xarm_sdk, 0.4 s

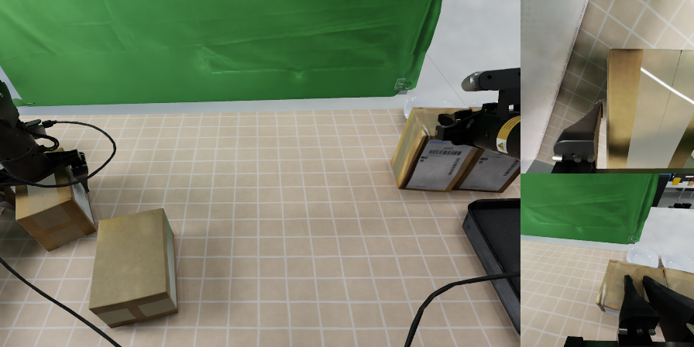R 461 -324 153, 87 14 -48, 16 -99 -1, 22. L 378 388 58, 5 4 -100, 47 -88 -1, 99. Camera 14 1 519, 67 2 -75, 0 -100 -2
right.set_servo_cartesian([461.4, -324.0, 152.6, -178.7, -61.4, 7.8])
right.set_gripper_position(189)
left.set_servo_cartesian([378.3, 388.3, 58.0, -179.4, -3.3, 28.1])
left.set_gripper_position(845)

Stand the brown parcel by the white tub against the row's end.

right.set_gripper_position(185)
left.set_servo_cartesian([378.9, 389.1, 54.0, -180.0, -0.4, 28.1])
left.set_gripper_position(527)
